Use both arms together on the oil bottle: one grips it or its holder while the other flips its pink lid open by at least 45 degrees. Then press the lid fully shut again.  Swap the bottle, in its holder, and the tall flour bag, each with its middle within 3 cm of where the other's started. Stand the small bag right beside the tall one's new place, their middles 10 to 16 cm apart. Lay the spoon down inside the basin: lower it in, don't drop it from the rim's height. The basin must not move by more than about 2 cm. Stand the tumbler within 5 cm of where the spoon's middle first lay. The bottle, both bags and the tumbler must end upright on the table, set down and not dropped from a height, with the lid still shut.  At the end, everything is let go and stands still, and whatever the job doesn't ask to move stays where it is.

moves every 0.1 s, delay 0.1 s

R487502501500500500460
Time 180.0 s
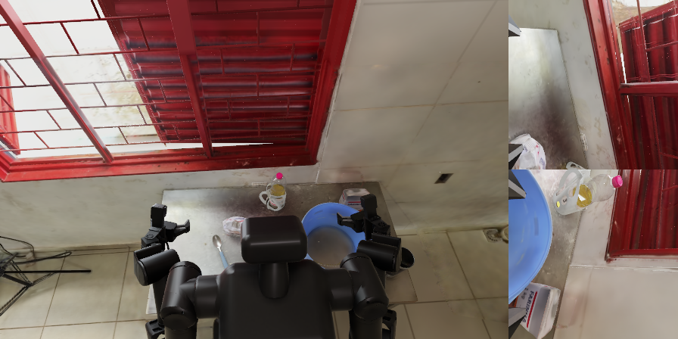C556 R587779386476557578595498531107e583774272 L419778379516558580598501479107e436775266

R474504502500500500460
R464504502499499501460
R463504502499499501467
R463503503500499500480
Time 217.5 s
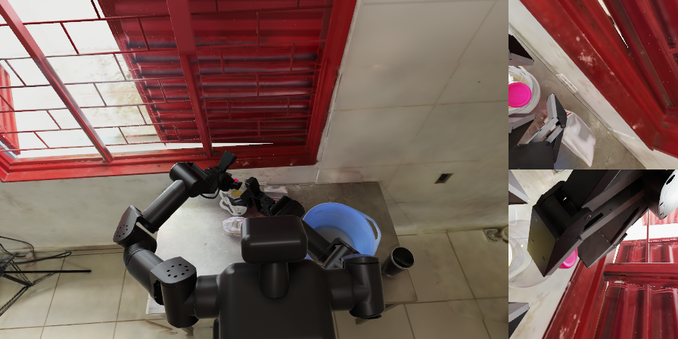C556 R471801424431534564568500573100e570771328 L476787425544577547573500432055e403738336

hold
hold
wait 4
R500501500500500500460
R500501500500500500460
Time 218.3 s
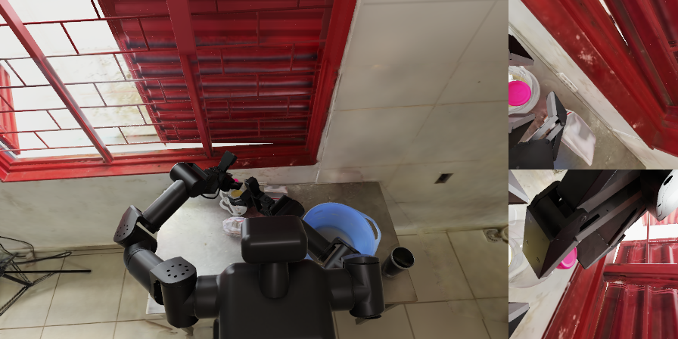C556 R471802424431534564568500573091e570771328 L476787425544577547573499432055e404738336

R500500500500500500460
R500499500500500500460
R500500500500500500460
R500500500500500500460
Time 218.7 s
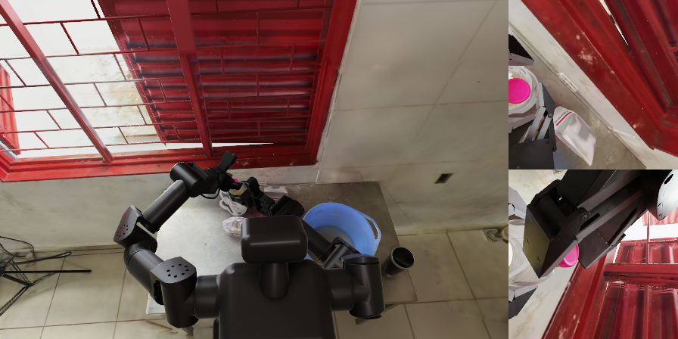C556 R471802424431534564568500573065e570770328 L476787425544577547573499432055e404738336

R500500500500500500460
R500500500500500500460
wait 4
L500500500500500500495
L500500500500500500495
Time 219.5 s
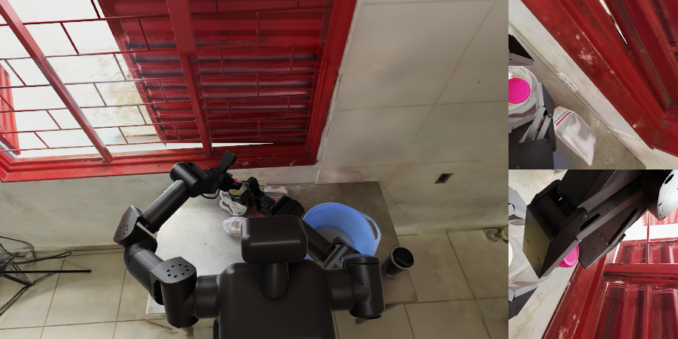C556 R471802424431534564568500573065e570770328 L476787425544577547573499432054e404738336

L500500500500500500492
L500500500500500500492
L500500500500500500492
L500500500500500500492
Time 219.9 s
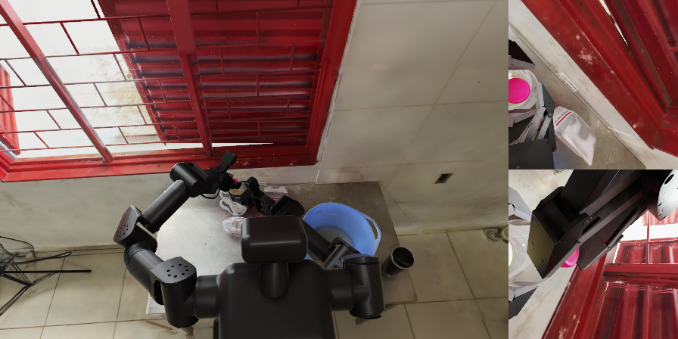C556 R471802424431534564568500573065e570770328 L476787425544577547573499432044e404738336

L500500500500500500492
L500500500500500500492
L500500500500500500492
L500500500500500500492
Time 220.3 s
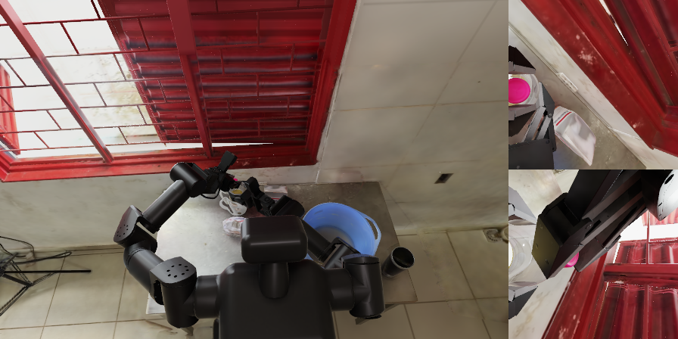C556 R471802424431534564568500573065e570770328 L476787425544577547573499432033e404738336

L500500500500500500492
L500500500500500500492
L499500501500500501492
L499500501500500501495
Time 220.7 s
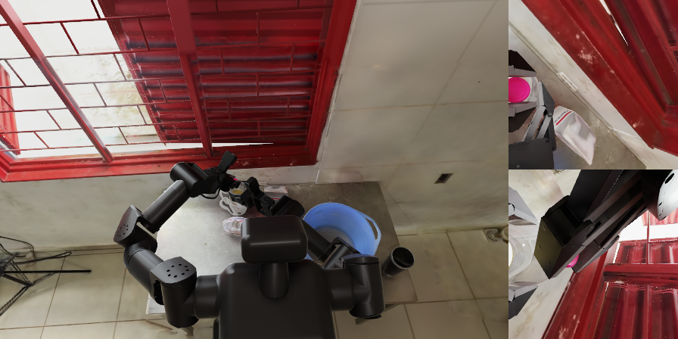C556 R471802424431534564568500573065e570770328 L476787425544577546573499432029e404738336

L499500501500500500495
L499500501501500500506
L499500500
L499500500
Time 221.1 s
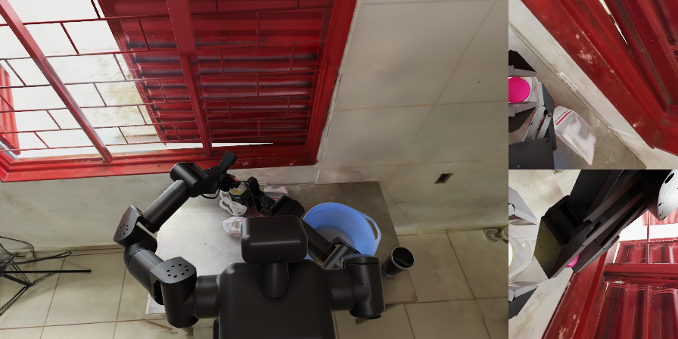C556 R471802424431534564568500573065e570770328 L476787425544577547573500432029e403738336

hold
hold
L500499500504500496500
L500498500508500492500
L499497499511499489500
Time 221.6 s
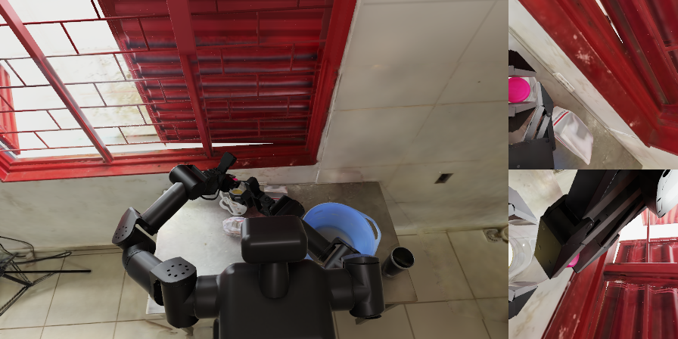C556 R471802424431534564568500573065e570770328 L477787425548571551573500431029e401739332

L498496499512499488500
L498497498512500487500
L498496498512500487500
L497497497512500488500
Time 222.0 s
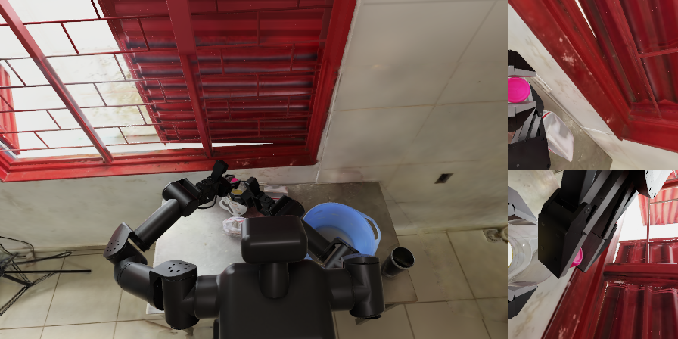C556 R471801424431533564568500574065e570770328 L476785425559551563573500432029e396744321

L497497497512500487500
L498497497512500487500e503519478
L498498497512499487500e507521480
R502501501 L498498498512499487500
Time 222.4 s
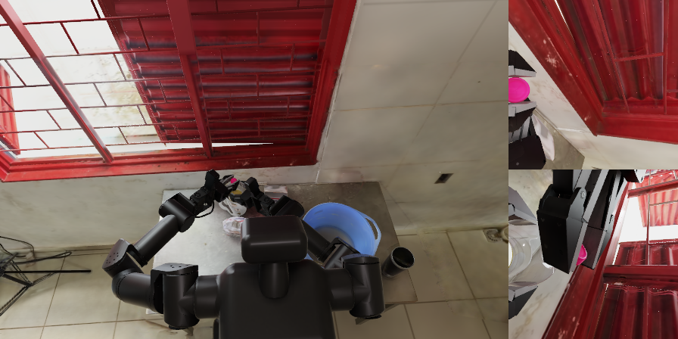C556 R471801423430533563567500574065e569771328 L475783424566526571573501432029e397750313

L498499497512500487500
R502500501 L498499497511500487500
R501500501 L498499498511500487500
R502500502 L498500498511500488500
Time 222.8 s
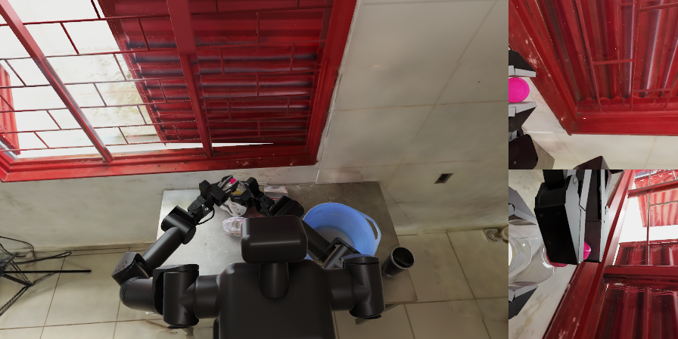C556 R471801423430533563567501574065e569771328 L475782423568501573573502432029e403758309

R502500502 L498500498510499489500
R501500501 L499501499505499493500
R501500501 L499502500
R501500501 L499502500
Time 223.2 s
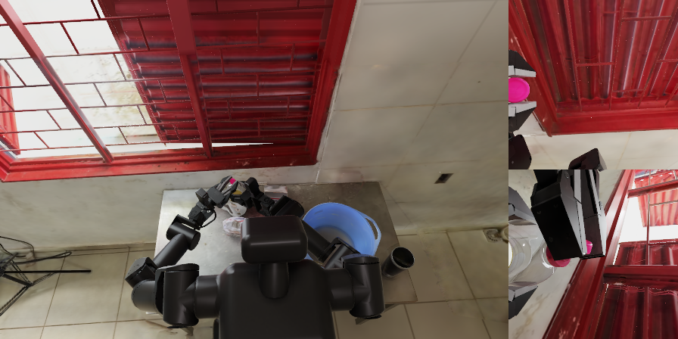C556 R471801423430533564568501574065e569771328 L474781423567487573573501432029e409763309

L499502499
L499502499
L499502500
hold
L499502500
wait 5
L500502500500500501521
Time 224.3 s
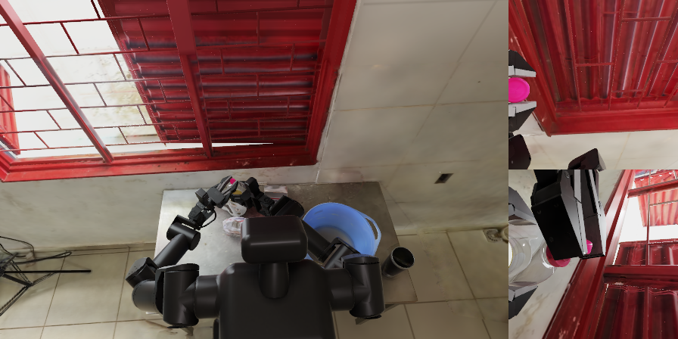C556 R471801423430533564568501574065e569771328 L474781423567487573573501432029e409764309

L500502500500500501521
L501499500500500500515
R498500498 L501498500
R498500498 L501498500
